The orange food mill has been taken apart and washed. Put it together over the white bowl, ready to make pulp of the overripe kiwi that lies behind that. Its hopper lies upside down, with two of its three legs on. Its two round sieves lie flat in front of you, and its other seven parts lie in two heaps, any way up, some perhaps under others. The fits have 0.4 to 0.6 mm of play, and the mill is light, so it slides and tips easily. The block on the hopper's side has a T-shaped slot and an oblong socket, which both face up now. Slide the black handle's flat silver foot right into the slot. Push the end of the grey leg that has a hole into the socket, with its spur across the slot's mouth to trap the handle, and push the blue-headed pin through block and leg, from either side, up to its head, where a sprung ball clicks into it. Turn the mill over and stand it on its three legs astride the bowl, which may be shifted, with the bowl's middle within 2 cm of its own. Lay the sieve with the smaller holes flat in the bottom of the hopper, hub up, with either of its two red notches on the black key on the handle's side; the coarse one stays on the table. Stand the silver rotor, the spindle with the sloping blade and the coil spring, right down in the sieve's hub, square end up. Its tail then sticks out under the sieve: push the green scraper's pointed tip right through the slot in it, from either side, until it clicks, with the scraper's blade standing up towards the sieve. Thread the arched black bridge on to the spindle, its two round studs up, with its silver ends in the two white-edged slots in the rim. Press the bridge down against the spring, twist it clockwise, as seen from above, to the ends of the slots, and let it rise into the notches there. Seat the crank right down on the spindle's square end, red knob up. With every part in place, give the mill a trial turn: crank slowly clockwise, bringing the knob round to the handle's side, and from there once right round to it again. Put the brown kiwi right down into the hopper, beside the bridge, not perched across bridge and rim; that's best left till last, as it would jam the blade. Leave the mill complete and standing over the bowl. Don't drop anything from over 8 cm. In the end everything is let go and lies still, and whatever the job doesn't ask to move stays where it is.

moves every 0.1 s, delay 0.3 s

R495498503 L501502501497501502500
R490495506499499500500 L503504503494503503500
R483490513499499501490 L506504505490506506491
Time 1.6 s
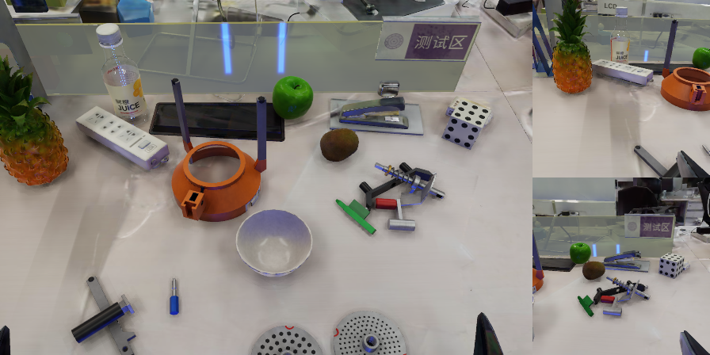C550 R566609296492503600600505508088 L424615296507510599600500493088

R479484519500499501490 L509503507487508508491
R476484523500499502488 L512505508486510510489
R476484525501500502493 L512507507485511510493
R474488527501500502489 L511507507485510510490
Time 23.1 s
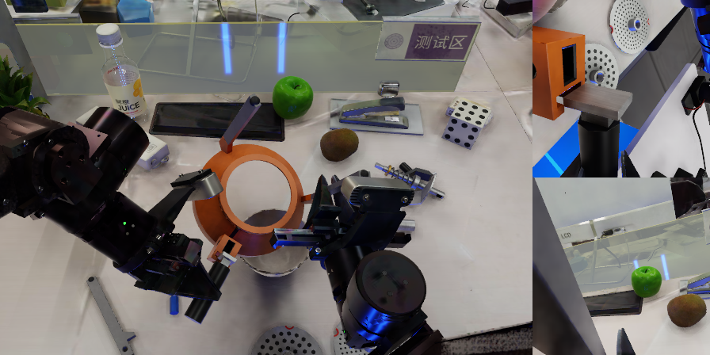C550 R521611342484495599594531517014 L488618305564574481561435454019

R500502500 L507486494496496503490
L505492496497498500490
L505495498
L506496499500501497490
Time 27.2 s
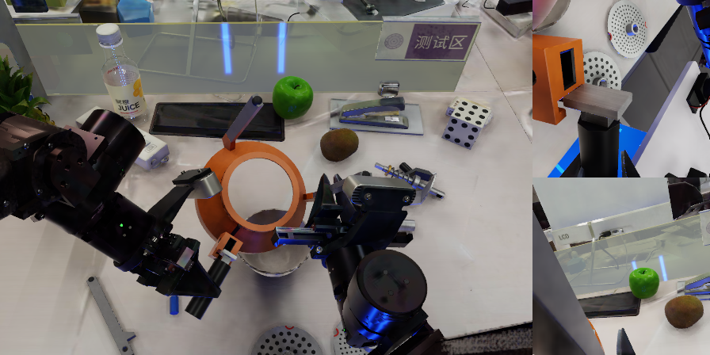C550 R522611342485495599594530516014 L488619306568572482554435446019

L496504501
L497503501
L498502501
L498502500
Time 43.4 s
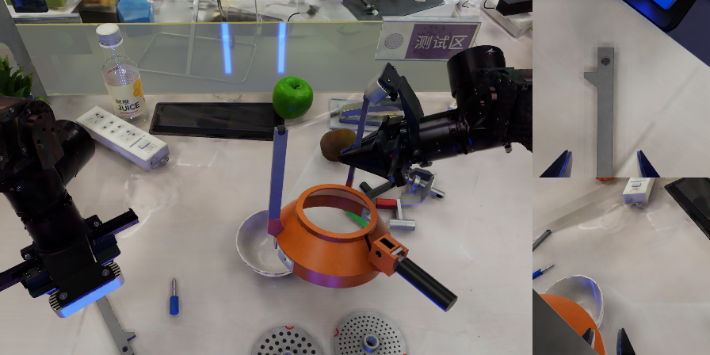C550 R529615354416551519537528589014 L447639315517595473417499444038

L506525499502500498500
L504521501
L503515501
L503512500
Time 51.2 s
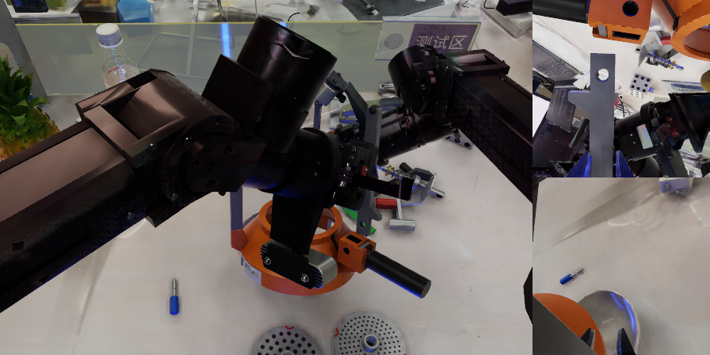C550 R515618351415553500527543586014 L529591325567565537430536562013

L497505501500500501490
L494511503500500502490
L496511500
L499507498
L501503497
L501502498
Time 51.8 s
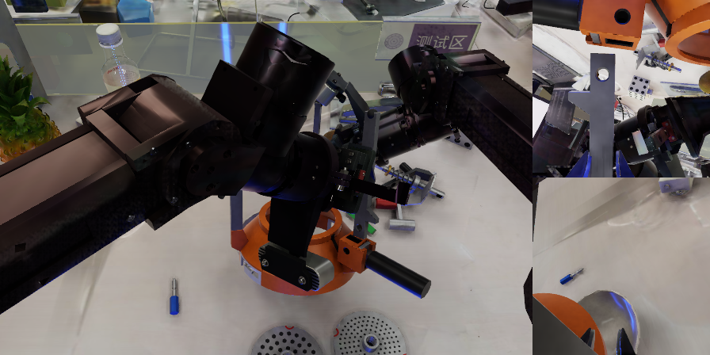C550 R515618351415553500527543586014 L529593325566565537430535562013

L499504502
L497504505
L498505506
L499506506
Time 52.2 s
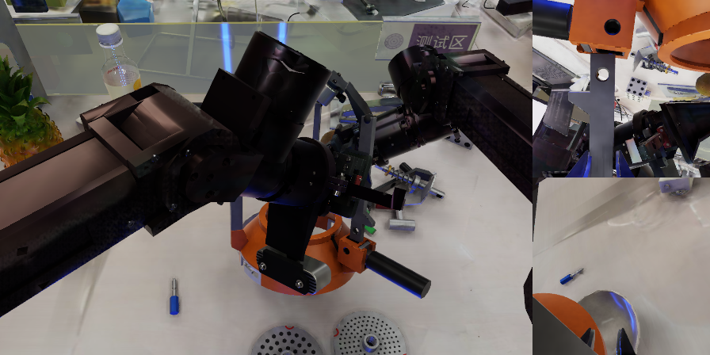C550 R515618351415553500527543586014 L528594325566565538430534562013

L501506499503501500490
L502505493506501499490
L501502493508501499490
L502502491508501499490
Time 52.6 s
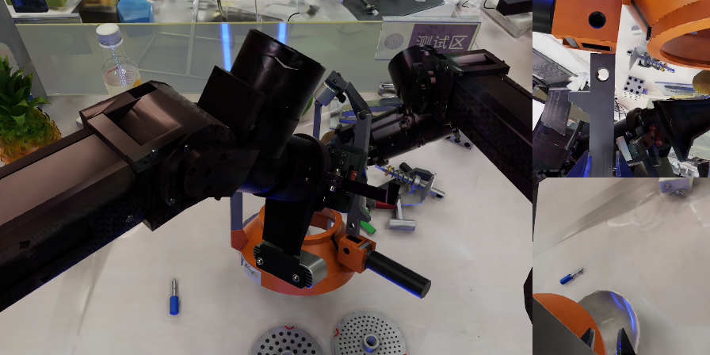C550 R515618351415553500527543586014 L528595327565565539429534562013

L501503491507501499490
L501504490507500499490
L501505491504501500490
L502505493
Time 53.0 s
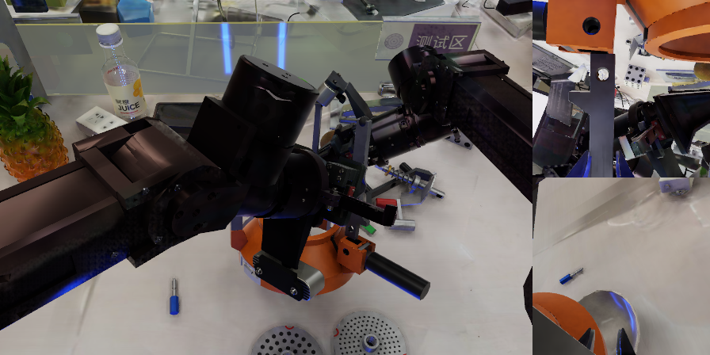C550 R515618351415553500527543586014 L527595326567559546430528566013

L501506495
L501506496
L501506496
L501506496
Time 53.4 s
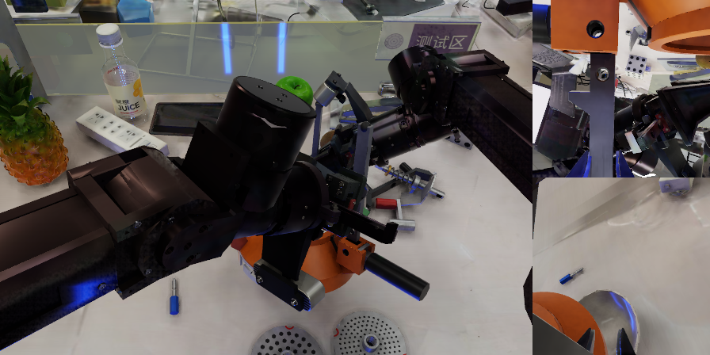C550 R515618351415553500527543586014 L527594324567555550430524567013

L501506496
L501506496
L501505496
L501504496
L501503497
L500502498
hold
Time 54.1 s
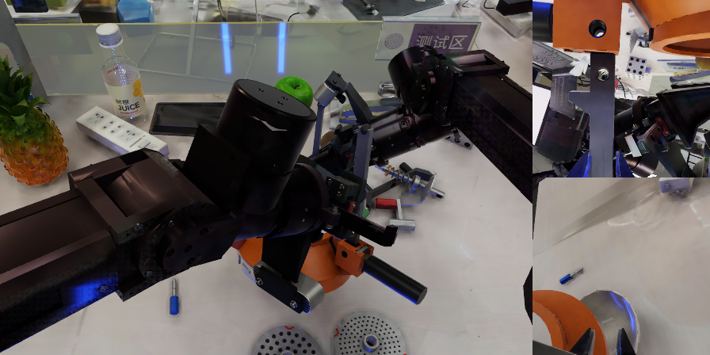C550 R515618351415553500527543586014 L527595324567556549430524567013

hold
hold
hold
hold
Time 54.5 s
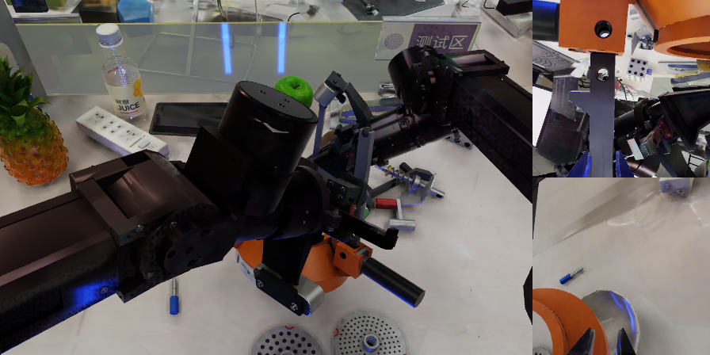C550 R515618351415553500527543586014 L528596323567556548431524568013

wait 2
L499496503
L499492505
L500493507496499501490
L501494510494498502490
L501496510492498502490
L499496511491497503490
